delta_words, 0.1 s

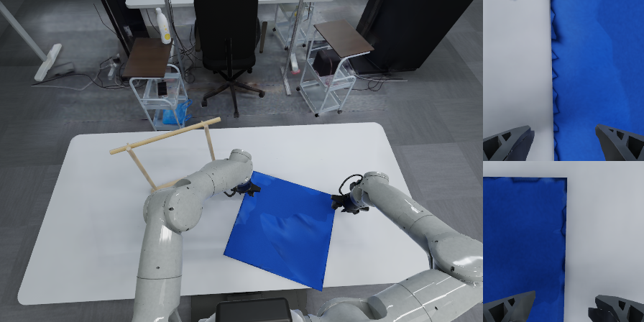R 413 994 300, -11 99 4, 94 12 -32, 38. L 14 993 369, 12 99 -4, 94 -12 -32, 39. Camera 1033, 0 88 47, 100 0 0

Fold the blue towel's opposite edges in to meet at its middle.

R left 1 down 1 away 1 close 1 L down 2 close 1
